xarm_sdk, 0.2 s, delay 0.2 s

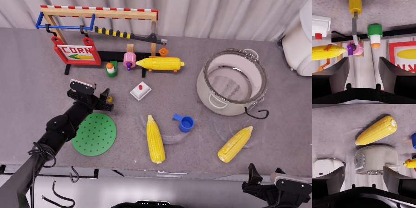R 205 -329 169, 80 -10 -59, 13 99 1, 72. L 481 201 113, 84 -26 -48, 31 95 4, 47. Camera 139 0 772, 40 -1 -91, 3 -100 2
right.set_servo_cartesian([204.8, -329.5, 168.7, 179.4, 54.1, 172.1])
right.set_gripper_position(712)
left.set_servo_cartesian([480.9, 201.3, 112.9, 175.8, 61.2, 158.3])
left.set_gripper_position(462)

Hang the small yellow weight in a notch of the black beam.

right.set_servo_cartesian([204.8, -329.4, 168.7, 179.4, 54.1, 172.1])
right.set_gripper_position(715)
left.set_servo_cartesian([455.5, 196.8, 88.1, 178.4, 60.2, 158.0])
left.set_gripper_position(469)
